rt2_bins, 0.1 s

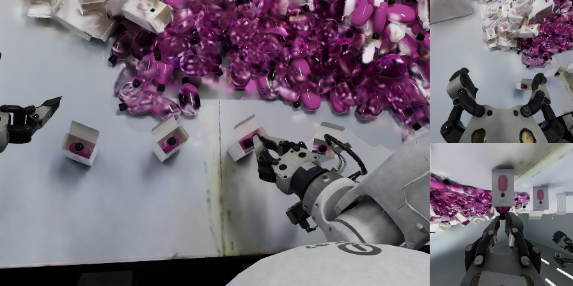R 296 -48 108, 62 36 -70, -50 87 0, 11. L 358 338 209, 78 -25 -58, -29 -96 2, 120. Camera 151 204 854, 19 -22 -96, -4 -98 21

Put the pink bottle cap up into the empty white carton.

0 128 128 126 128 128 128 255 128 128 128 128 128 128 0
